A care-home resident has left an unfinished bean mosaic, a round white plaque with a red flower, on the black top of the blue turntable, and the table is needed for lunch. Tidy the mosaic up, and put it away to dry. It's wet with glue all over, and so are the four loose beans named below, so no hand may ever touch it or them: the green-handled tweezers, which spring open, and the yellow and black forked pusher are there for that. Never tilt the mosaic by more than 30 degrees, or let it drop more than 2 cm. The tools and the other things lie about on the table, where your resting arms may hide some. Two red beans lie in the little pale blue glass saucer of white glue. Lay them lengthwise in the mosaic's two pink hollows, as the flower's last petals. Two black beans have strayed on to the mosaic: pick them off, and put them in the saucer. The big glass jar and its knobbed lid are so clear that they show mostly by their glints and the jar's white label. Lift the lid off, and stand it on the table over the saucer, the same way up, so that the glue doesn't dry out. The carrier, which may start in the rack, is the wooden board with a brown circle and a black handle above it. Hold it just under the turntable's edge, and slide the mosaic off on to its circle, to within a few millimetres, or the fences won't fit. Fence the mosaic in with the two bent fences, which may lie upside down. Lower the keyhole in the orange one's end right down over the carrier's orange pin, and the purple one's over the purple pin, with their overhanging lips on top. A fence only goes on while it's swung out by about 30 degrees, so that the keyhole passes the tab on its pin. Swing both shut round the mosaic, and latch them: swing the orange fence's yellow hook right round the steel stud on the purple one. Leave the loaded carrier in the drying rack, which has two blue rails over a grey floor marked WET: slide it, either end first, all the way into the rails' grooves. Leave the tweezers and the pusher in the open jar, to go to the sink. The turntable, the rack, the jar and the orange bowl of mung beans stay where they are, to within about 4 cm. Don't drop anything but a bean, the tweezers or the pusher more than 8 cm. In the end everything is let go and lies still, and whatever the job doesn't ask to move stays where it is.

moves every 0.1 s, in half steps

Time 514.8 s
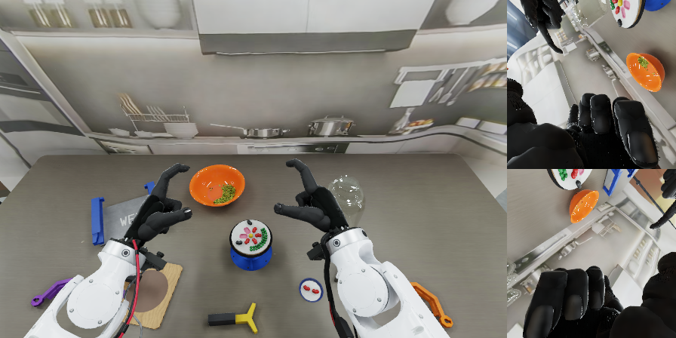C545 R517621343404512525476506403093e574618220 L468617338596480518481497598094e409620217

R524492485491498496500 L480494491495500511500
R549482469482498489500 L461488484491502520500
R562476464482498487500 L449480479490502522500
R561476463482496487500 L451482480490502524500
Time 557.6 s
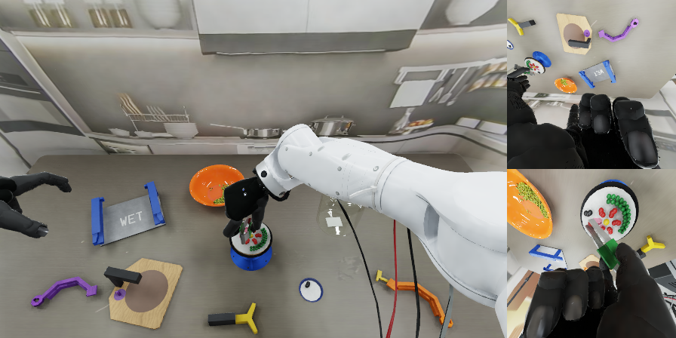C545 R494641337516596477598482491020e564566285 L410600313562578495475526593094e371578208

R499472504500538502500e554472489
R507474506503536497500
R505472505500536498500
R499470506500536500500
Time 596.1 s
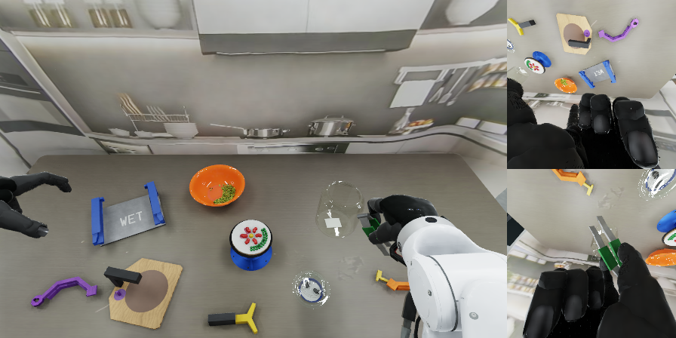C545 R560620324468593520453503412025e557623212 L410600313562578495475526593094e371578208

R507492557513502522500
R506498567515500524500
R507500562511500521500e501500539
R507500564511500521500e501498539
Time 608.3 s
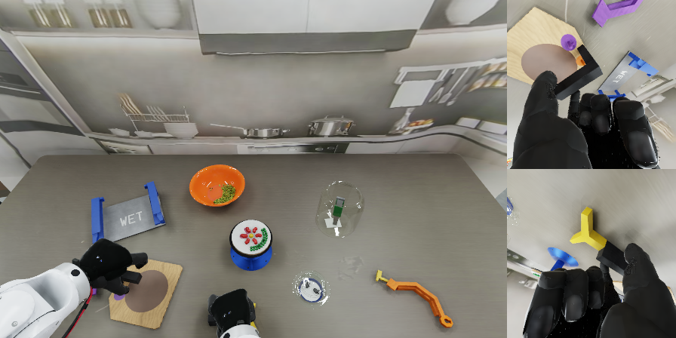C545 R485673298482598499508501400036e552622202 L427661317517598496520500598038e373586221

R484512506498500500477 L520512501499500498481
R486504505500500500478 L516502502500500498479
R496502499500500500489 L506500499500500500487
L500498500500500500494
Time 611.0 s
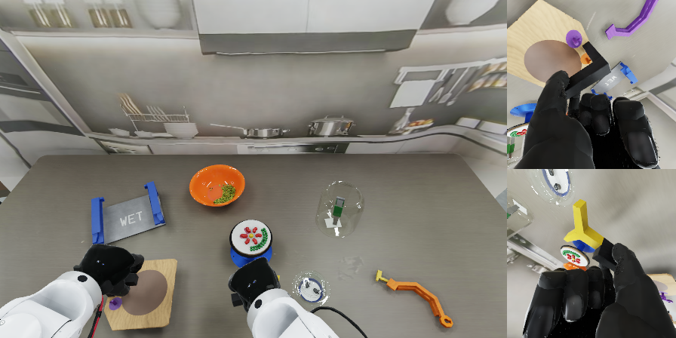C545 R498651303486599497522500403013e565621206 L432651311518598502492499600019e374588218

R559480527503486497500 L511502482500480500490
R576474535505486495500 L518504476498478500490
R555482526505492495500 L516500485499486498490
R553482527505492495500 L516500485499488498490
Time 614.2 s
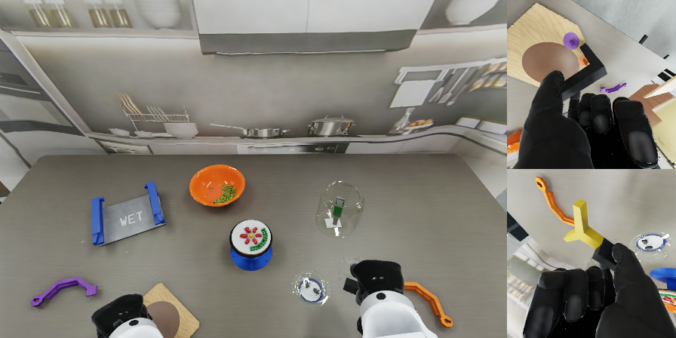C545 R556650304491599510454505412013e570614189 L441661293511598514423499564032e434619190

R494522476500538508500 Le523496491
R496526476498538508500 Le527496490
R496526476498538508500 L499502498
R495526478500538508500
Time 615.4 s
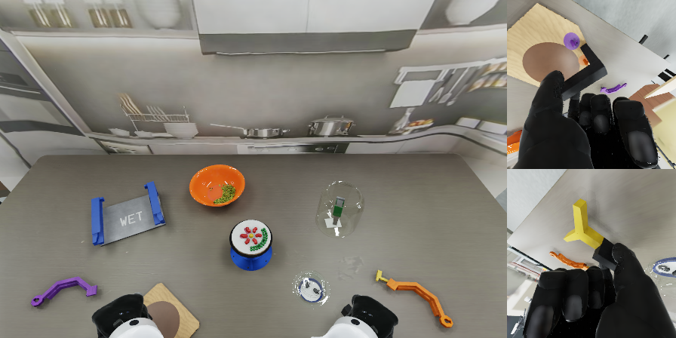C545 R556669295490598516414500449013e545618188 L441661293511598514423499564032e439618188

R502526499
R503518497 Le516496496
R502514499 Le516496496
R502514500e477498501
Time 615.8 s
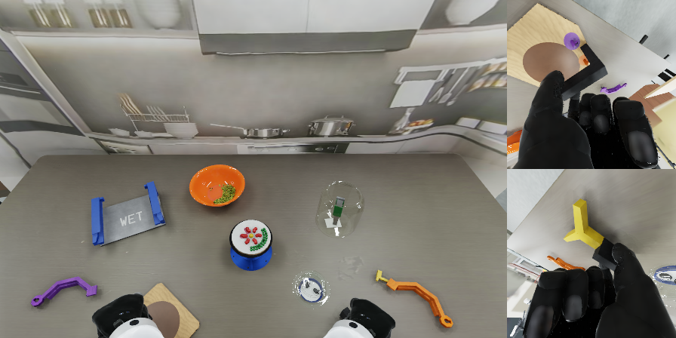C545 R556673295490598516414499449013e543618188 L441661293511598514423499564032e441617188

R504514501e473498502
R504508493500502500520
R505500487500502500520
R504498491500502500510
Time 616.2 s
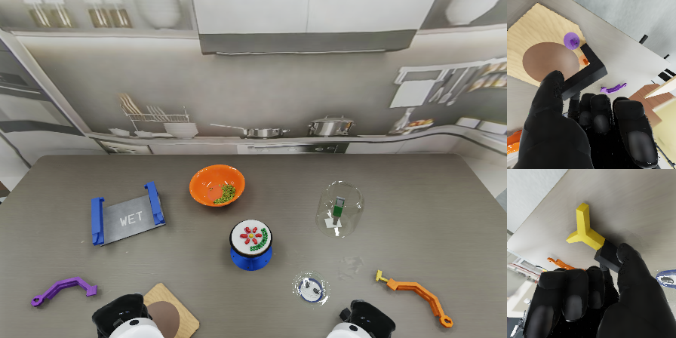C545 R556674294490598516414500449027e540617187 L441661293511598514423499564032e441617188

R503498497
hold
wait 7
R500472500500496500500 L500466500
R500442500500490500500 L500432500
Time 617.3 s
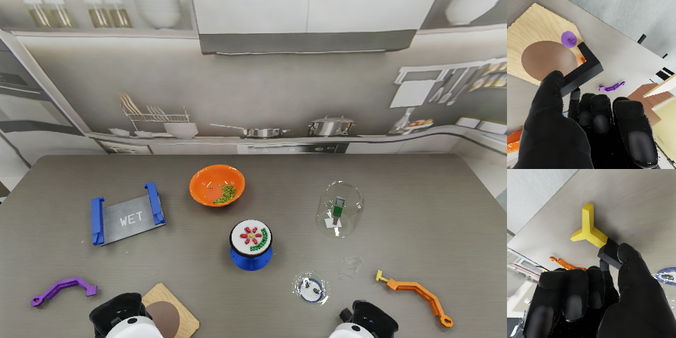C545 R557670293490598515414499448027e541617186 L440657293510599513423499564032e441617187

R499450504503476497500 L503416503504506501500
R499476504505468495500 L506426501504514501500
R500494498501478494500 L504454499502510500500
R500496498501476494500 L502478500505518503500
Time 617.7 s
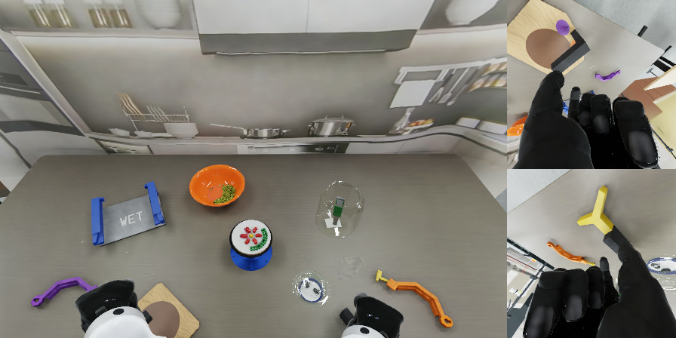C545 R556665294490598516425503434027e549614182 L441645293510598515429496570032e440617186

R498496501503466495500 L502488500508532508500
R502496499504460493500 L499492498507538512500
R504496499504460493500 L500494498508536510500
R504496499504462493500 L499496498508536510500
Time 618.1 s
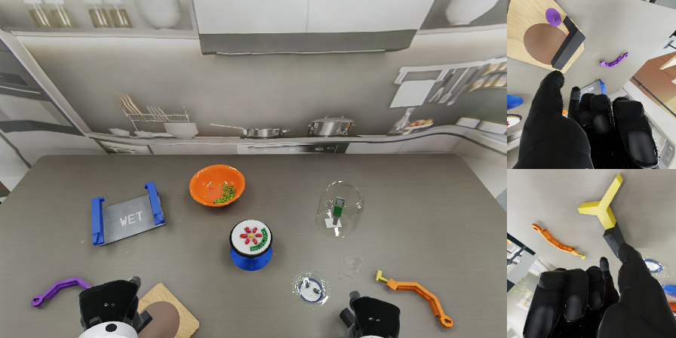C545 R556665294489598516445507417027e560610178 L442643294508598519449487585032e425613182

R504496499502462492500 L497498497507536512500
R504498499502462492500 L496498499507536512500
R504496501504462491500 L498500500507536512500
R504498499504462491500 L496500499509536513500
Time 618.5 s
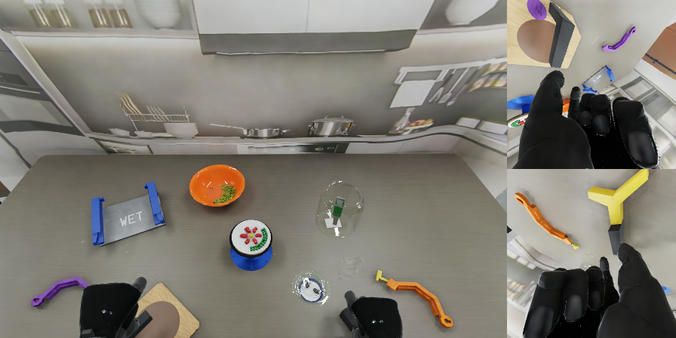C545 R555663295489598516471512405027e572605177 L442643294506597524475479594032e410606180

R504502499502462492500 L497500497508536510500
R506504499502462492500 L497500497507536512500
R506502499504462493500 L496500501509536513500
R506502499502462492500 L496504499507536512500
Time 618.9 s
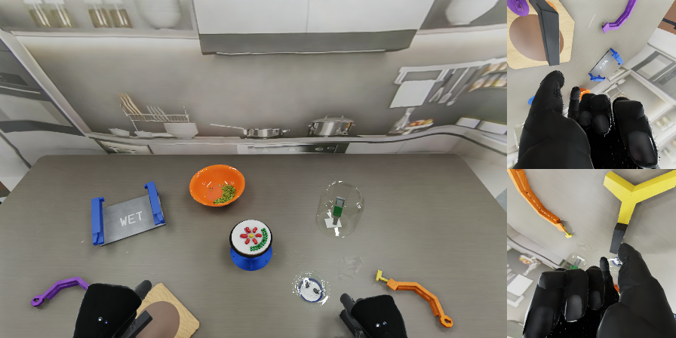C545 R555663295489598515498515401027e583600179 L442642294506596529502471596032e396597181

R506504499502462492500 L494506499507536512500
R506502501504462493512 L494504499507536512500
R506502501504462493512 L494506499507536512500
R505502503504462493506 L494506501507536512500
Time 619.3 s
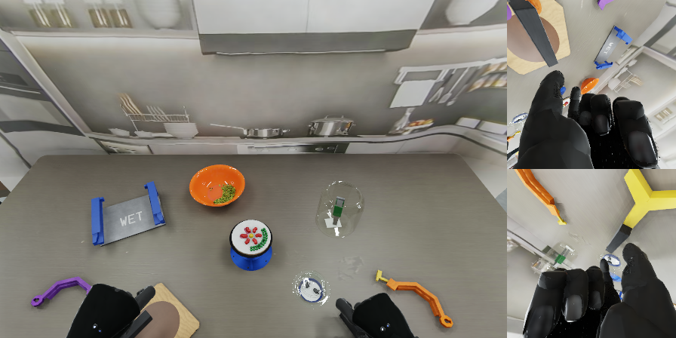C545 R555664294489598515526517405037e593595184 L443642294507594533530466589032e385588184

R505500505504462493500 L494506501507534512500
R507500506502462490500 L494504501507534512500
R505500505504462491500 L494506501507536512500
R503502505504462493500 L493506502507536512500
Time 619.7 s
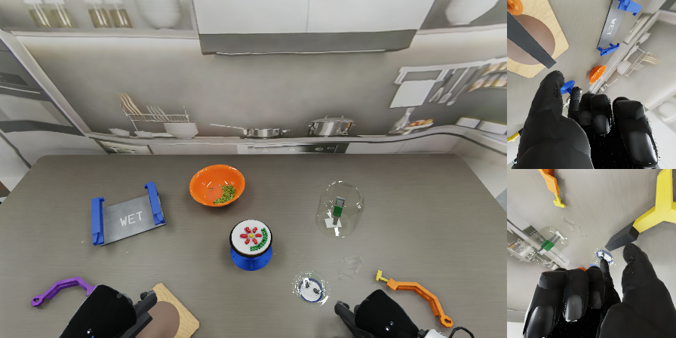C545 R555663295490598515552518416038e600591192 L443642294509592537554464576032e378581190

R503504503501462494500 L493504502507534512500
R505502505504462493500 L493504502507534512500
R503500505504462493500 L493504502507536512500
R503500505502462492500 L493504502507536512500
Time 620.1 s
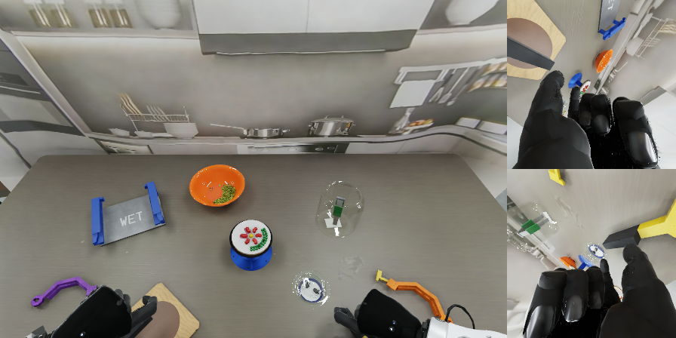C545 R555664295490598514574517435038e605589200 L443643294512591539575465557032e373576197

R504500507504462493500 L495502505509536513500
R504500507504464493500 L494502507509536513500
R502500507504464493500 L494502507509534513500
R502500507503462495500 L494502507509534513510
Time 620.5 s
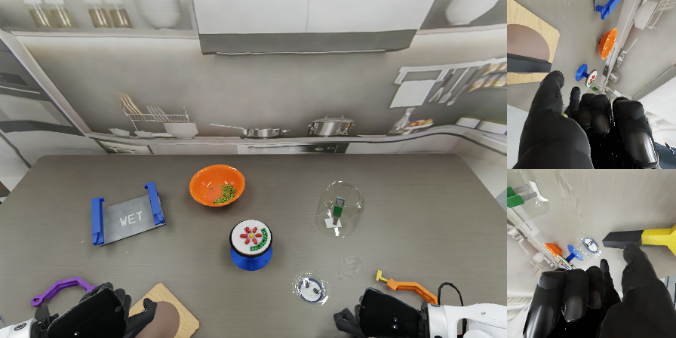C545 R555664295490598514589515458038e608588209 L443643294516589542589469533034e369572206

R504500507503462495500 L497502503507536512510
R504498509504464493500 L495502505507536512506
R502498509504464493500 L497502505510536511500
R502498509503464495500 L496502507510534511500
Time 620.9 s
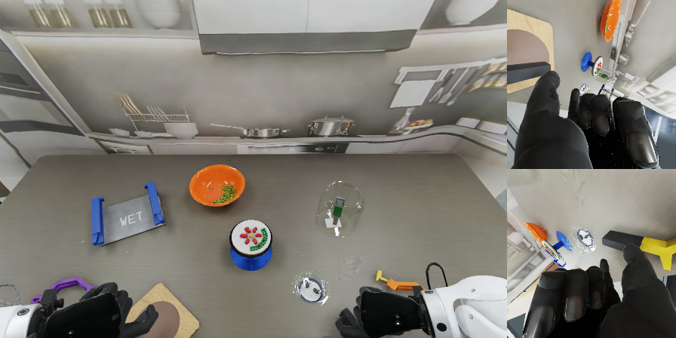C545 R555664295491599514598511484038e607589218 L443643294521588542597475506041e367570215

R501498511503464495500 L496502507510534511500
R500496510503464495500 L496500509510536511500
R500496510505464495500 L498498510510534511500
R500496510505462495500 L499498512510532511500
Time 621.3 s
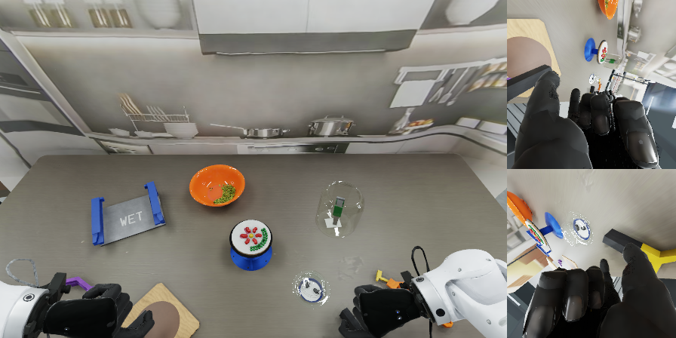C545 R555664295491599514599507512038e605591228 L442644294525588542596483478041e369575219

R500498510503462495500e494490558 L500498510508534508500
R498496510503464495500e496484559 L499500512508534508500
R502498507504462491500 L499500512510534509500
R501498506504462493500 L501502511510534509500
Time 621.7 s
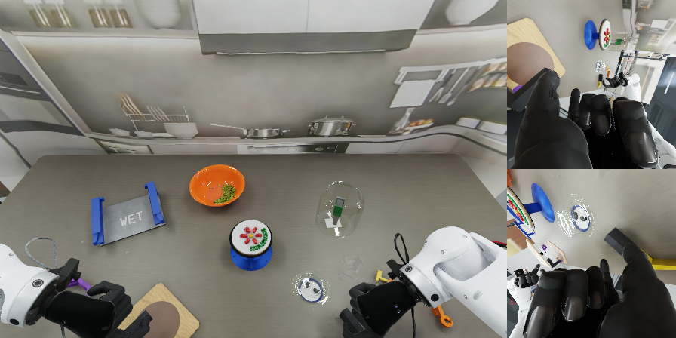C545 R554664296491598515592503539038e604588239 L442644294529587540588492453041e372582225

R500498508504462493500 L501504511510534509500
R509500504502478492500 L502510509507524506500e507504537
R511498505501494496500 L502514509503512503500e501494529
R506500501e503482511 L497518503501508504500
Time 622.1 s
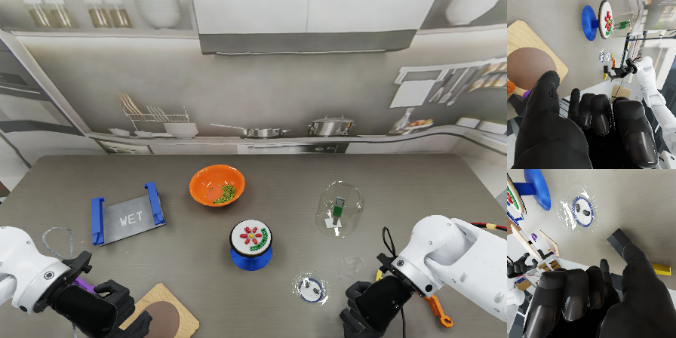C545 R554664297490598515587501550038e604582247 L442647295532587538580497440041e373584231

R506500501e503480513 L498516501501506502500
R510500500 L500516502502506500500
R506500501 L500516502501506502500e500492516
L500514502501506502500e497488520
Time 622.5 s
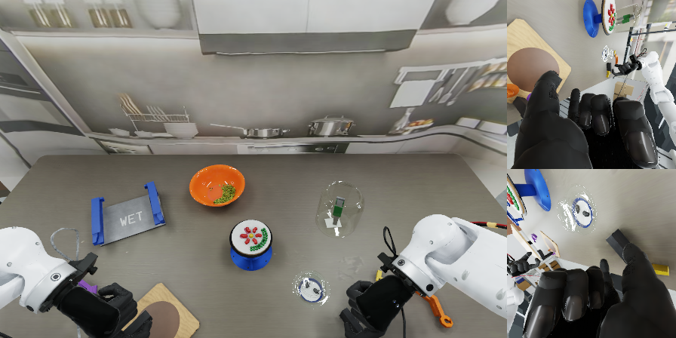C545 R555664297491598515586500550038e604580248 L443650295533587538577499436041e374585234

L497508503
Re501484511 L498504501
Re501484511
R506500499
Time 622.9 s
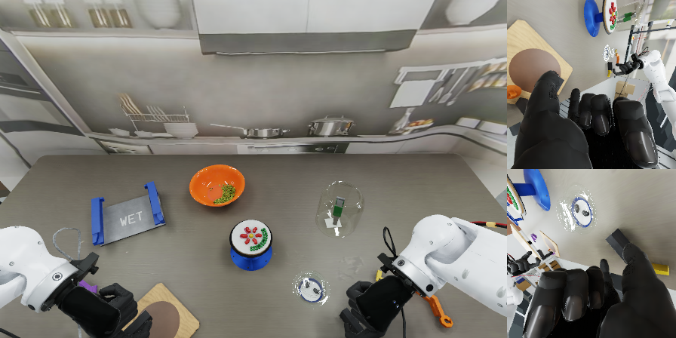C545 R555664297491599515586500550038e604579249 L442650295532587538576500435041e374584235

hold
hold
hold
hold
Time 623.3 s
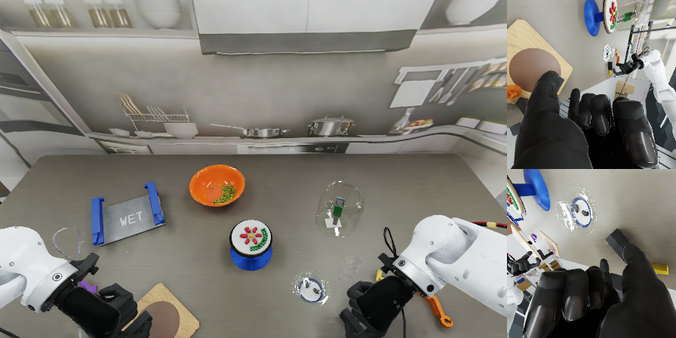C545 R555664297491599515587500550038e605578249 L442650295532587538576500435041e374584235

hold
hold
hold
R494470501509496504500
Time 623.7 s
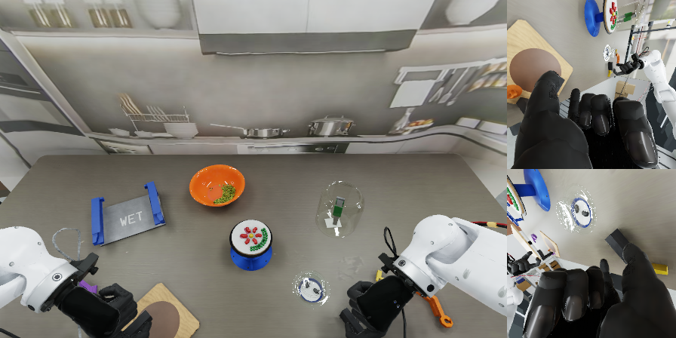C545 R555663297491598516586500550038e605578249 L442651295532587538576500435041e374584235

R489440501518492511500 L498500500501498502500
R489438503518492513500
R478466505519492513500
R466486504525490516500 Le494482509
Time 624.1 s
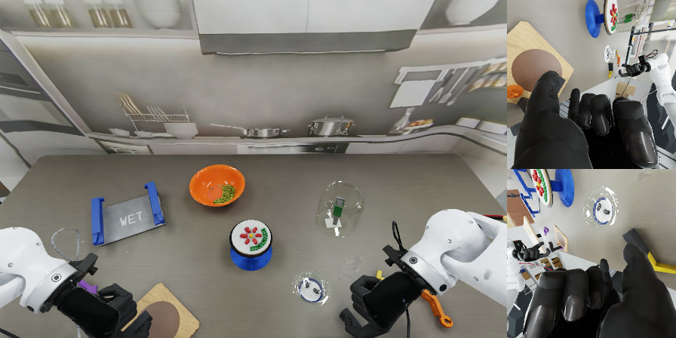C545 R552654298481594529583500555038e608574245 L442651295531587538577500436041e374583234

R474512498519490513500e500496502 Le493480511
R489528495510494509500e496500509
R497530497505496503500
R496524499505498503500
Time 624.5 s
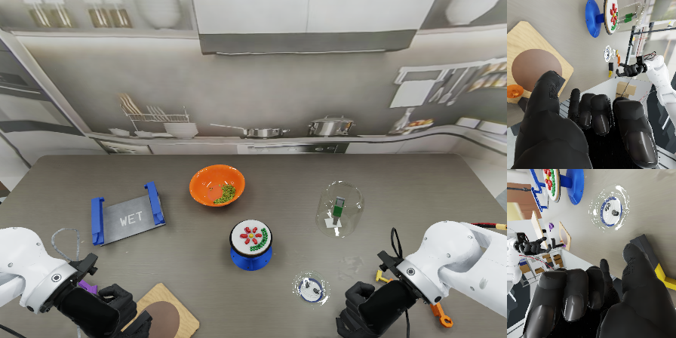C545 R549658298474589536581500559038e608574245 L442651295531587539577501436041e373581235

R495520497503498503500
R497520495501498502500
R497518497503498503500 Le496484509
R497520497503498503500 Le495482511
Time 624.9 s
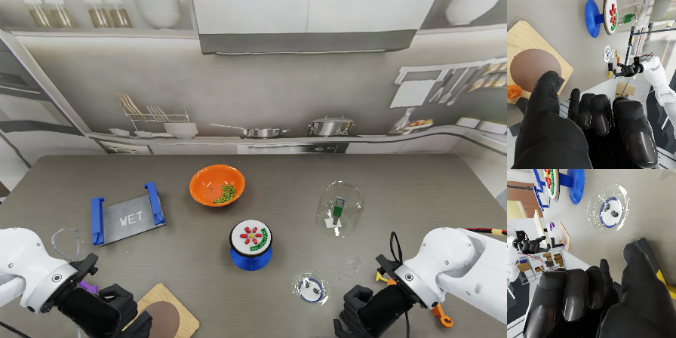C545 R549661298471588539580500560038e607575246 L442650295531587539577501436041e373580236

R495520497503498503500
R497512497e497496512
R499506496e498492510
hold
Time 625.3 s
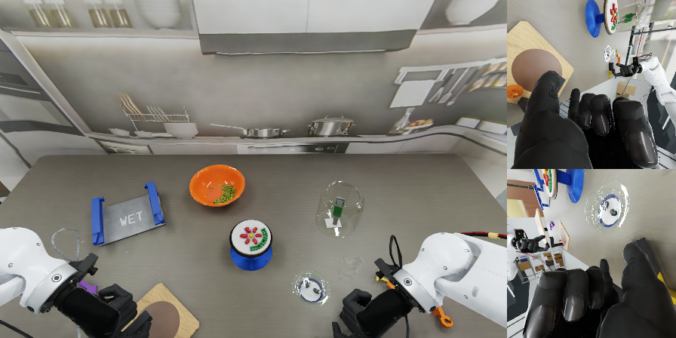C545 R548663298470587540580500560038e607575247 L442651295531587539577501436041e372579237

hold
hold
hold
hold
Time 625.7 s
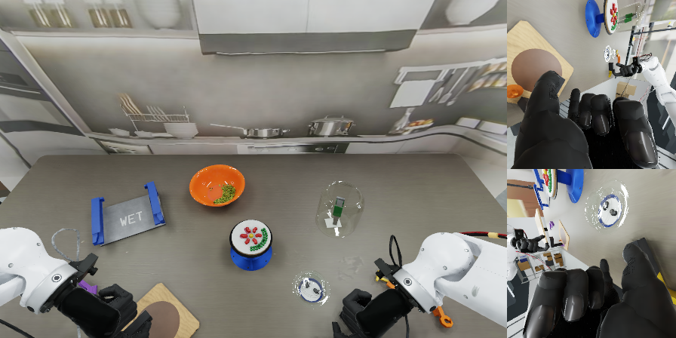C545 R548663298470587540580500560038e607575247 L442651295531587539577501436041e372579237

hold
R502500500
R504500499 L500502500
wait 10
R498500500500498500500
R494500499500496500500 L498500500
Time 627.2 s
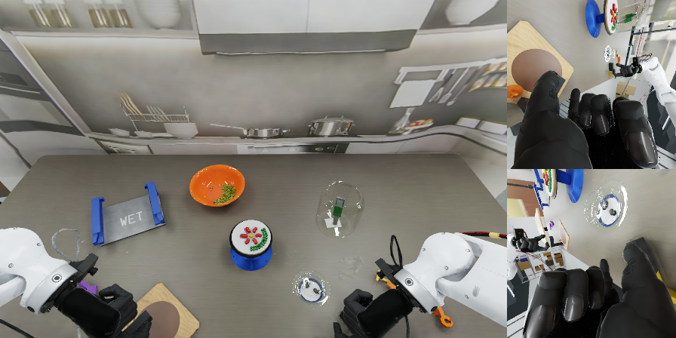C545 R549663297470587539579500561038e607575247 L442651295531587539577501436041e372579237

R494502501
R496500501
hold
hold
R501500502
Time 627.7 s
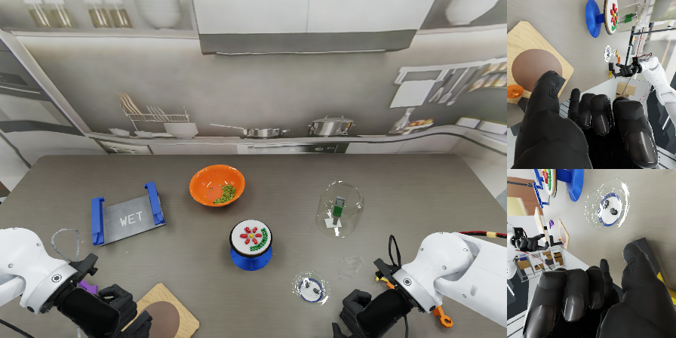C545 R548663297470587539579500561038e607575247 L442651295531587539577501436041e372579237

R504498501500504500500
hold
hold
hold
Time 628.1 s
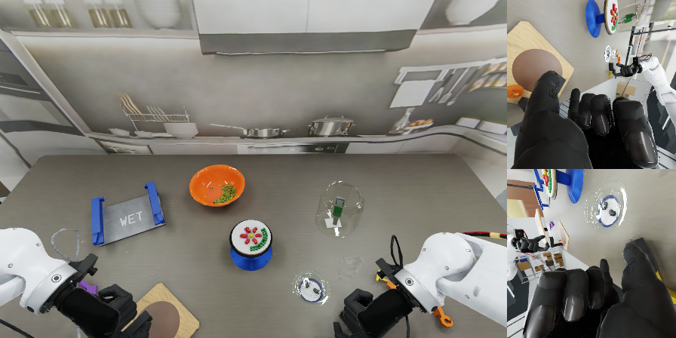C545 R549663297470587540580500560038e607575247 L442651295531587539577501436041e372579237

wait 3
R508502500488504491500
R516502502474506481500
R517500506470506480500
R517500508472508481500
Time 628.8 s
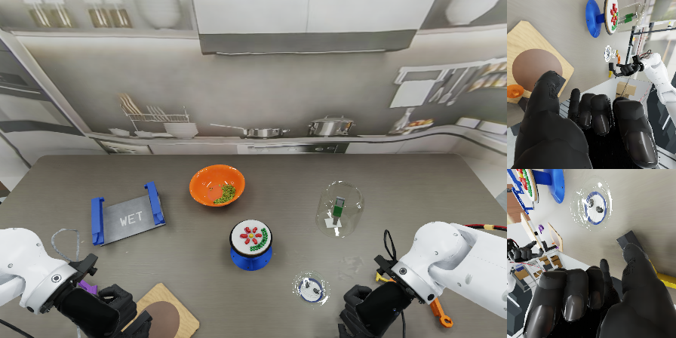C545 R552663297483596524583501556038e605575251 L442651295531587539577501436041e372579237

R521504505470508478500
R519506505470508478500
R513526507482506487500e474500539 L500524498500502500500e503500513
R507544506491502494500e471508536 L500546498e510510517
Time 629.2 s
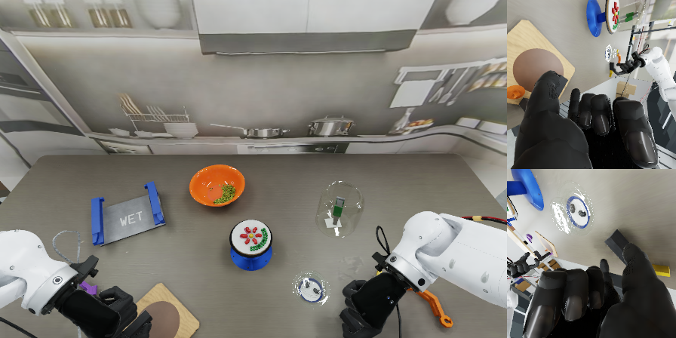C545 R555667297494600508586501551038e601576257 L442654295532587539576501435041e373579238

R508544500496498493500 L500546500
R502532500 L501536502
R502526490500500500480 L499526496500500500481
R506520483500500500480 L497524487500500500481
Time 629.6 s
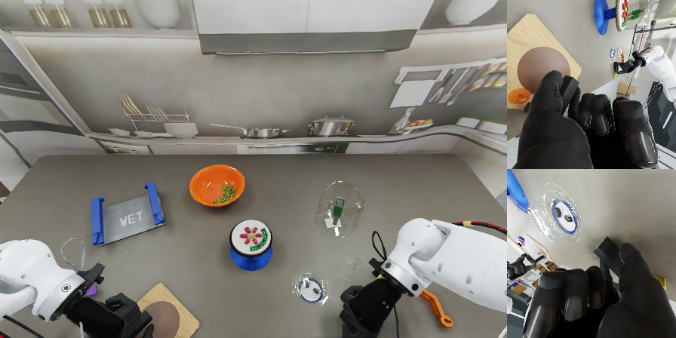C545 R555673297496600507586500552025e598578259 L442660294532587538576501435028e374582239

R506510485500500500479 L498514491500500500478
R502504492500500500489e501492506 L499506496500500500488
Re498492508 L500502500500500500494
L500502500500500500494
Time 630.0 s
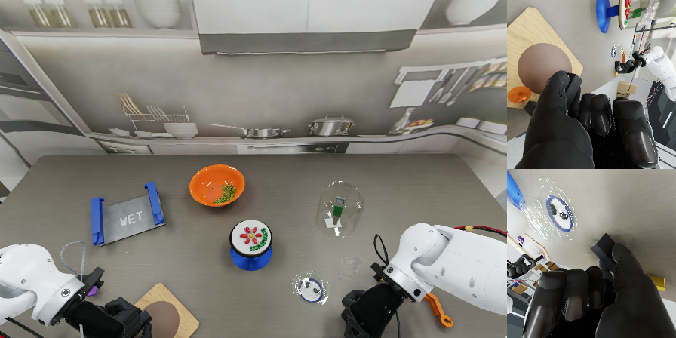C545 R556674295496600507586500551013e599577259 L441661293532587538576501435019e374582239

L500502502500500502494
R500482500500498500504 L500482502
R500462500 L500462500
R501448504 L503446503502500499504
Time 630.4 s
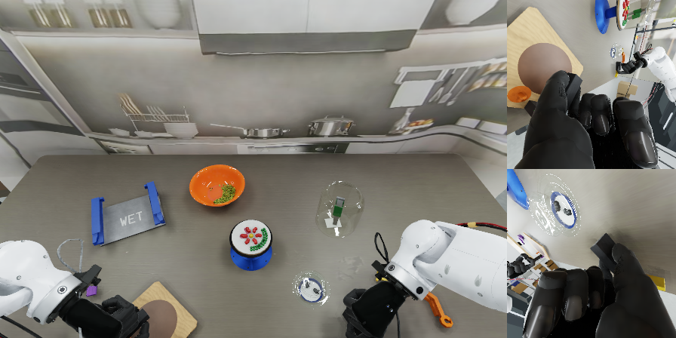C545 R556670295496600506585500552013e600575258 L441657293531587538576501435019e373580238

R501446504 L503444503e486462499
R499464504 L504466501e491474502
R499484506e503484503 L502488500
R499496504e499490506 L504498499
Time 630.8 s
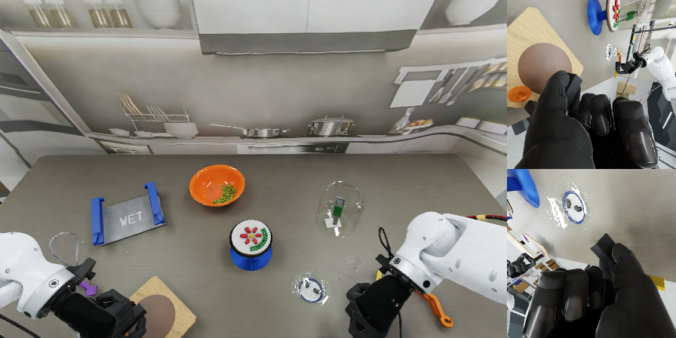C545 R556664295496600507585500552013e602571257 L441652294531587538576501435019e371575238

L504496501
L502498500
hold
hold
hold
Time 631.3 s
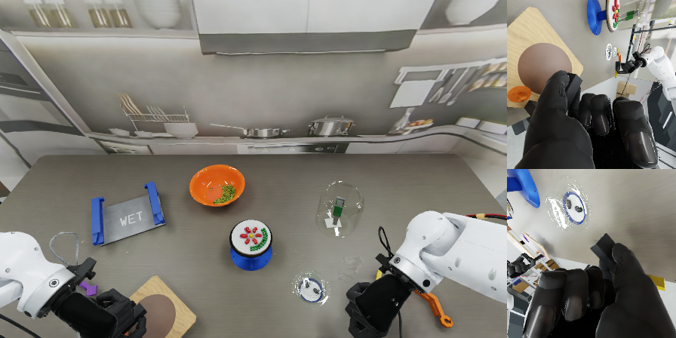C545 R556664295496600507585500552013e603571257 L441652294531587538576501435019e371576238

hold
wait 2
R493474513502508500500 L524496510500496500500
R485450527504518499500 L549492518498494500500
R481434536506520499500 L563488522499494498500
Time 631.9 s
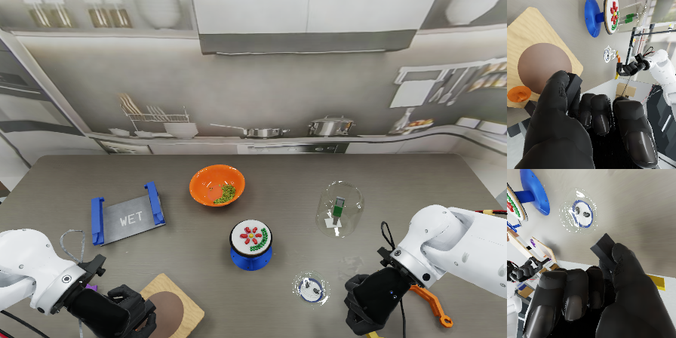C545 R554658299497600509589499545013e604568255 L447651296530587538578501438019e373577240

R486452525504512501500 L541490516
R486454525503512503500 L539490516502496499500
R483446529504518501500 L548492522500494500500
R481434536506520501500 L562488524500494498500
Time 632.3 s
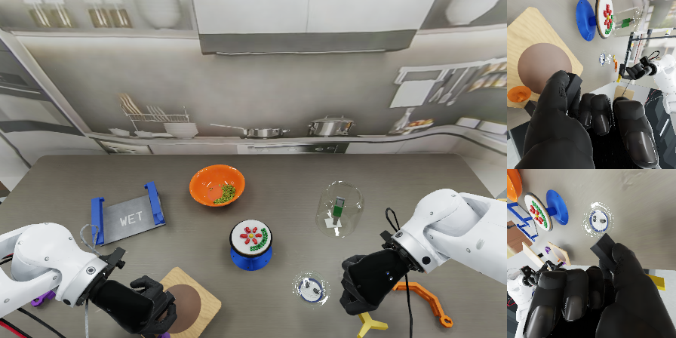C545 R551648304498599511594498534013e607565253 L456650300529587539581500441019e375581243

R486452523504512501500 L541490516
R485458527504514501500 L539492516500496500500
R478452538504518501500 L548492522500492500500
R476442546506520499500e504478501 L562488524500492498500
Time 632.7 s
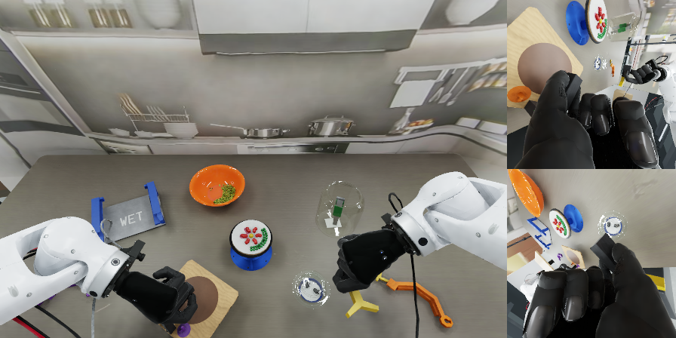C545 R547639311499599514598498522013e608562252 L466648303527587541583500445019e378585247

R484460531506512499500e502482500 L540490514
R482472533504512499500 L541490516500496498500
R474474545502518500500 L548492522500494500500
R465466557506518501500 L560488525500494498500
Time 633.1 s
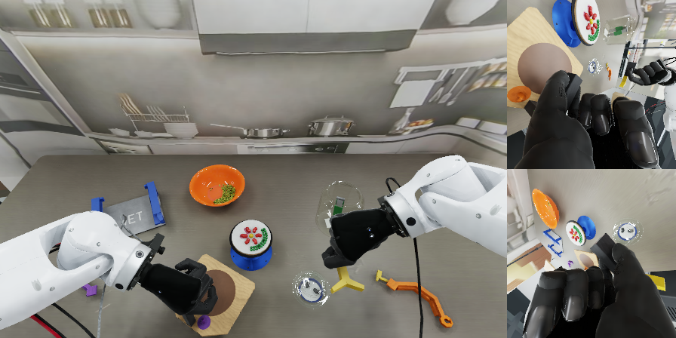C545 R542633320501599516599497510013e607560253 L476647307526587541585499448019e382588250

R477478542504512501500 L539492518
R477488542502510500500 L515496508
R472494555504514499500 L499500504
R462494563504516501500 L497502503
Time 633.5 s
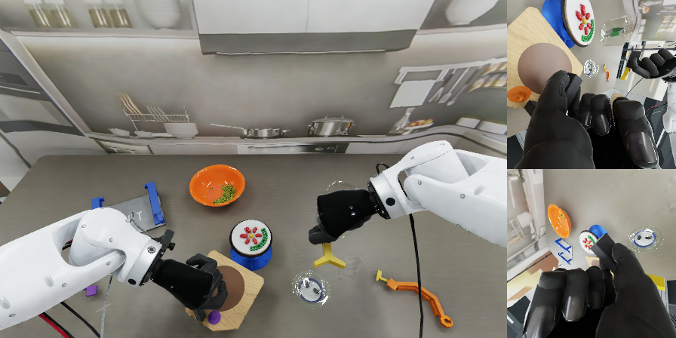C545 R537630330503598519600497500013e604561258 L479646308527587542586499448019e385590252

R474498539502510500500 L497502503
R475502541502510500500
R472504555502514500500
R464504561502516500500
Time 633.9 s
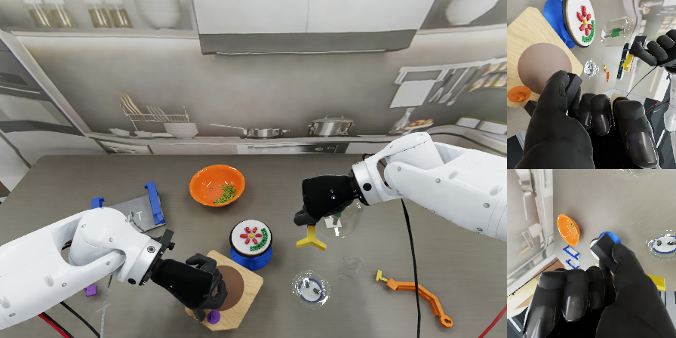C545 R531630341504598521600498491013e599563264 L479646308526587542586499448019e385590252

R476504539502510500500
R476512539502510500500
R471518552502516500500
R462520561504518501500
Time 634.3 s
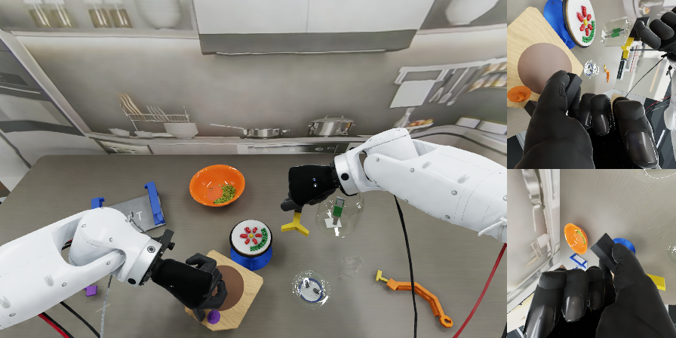C545 R526632351506597522598498481013e593566270 L479646308526587542586499449019e385590252

R476514539502512500500
R479524536502512500500
R474534545504518501500
R468540546504520501500
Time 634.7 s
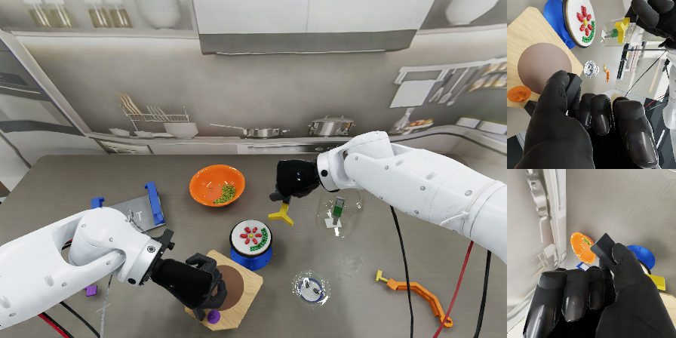C545 R521637360509597524595499470013e586570274 L479646308526587542586499449019e385590252

R478530532502514500500
R484526525500510500500
R486526525502510500500
R484526523501510502500e472526505
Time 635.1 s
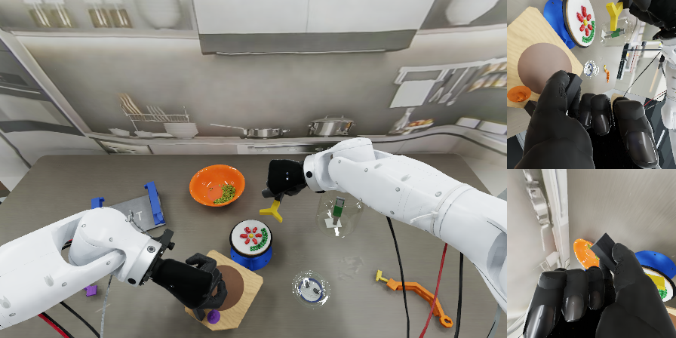C545 R517642366511596525593499462013e579573277 L479646308526587542586499449019e385590252

R487522518500510502500
R490518514500508502500
R491514510
R494512509500504500500
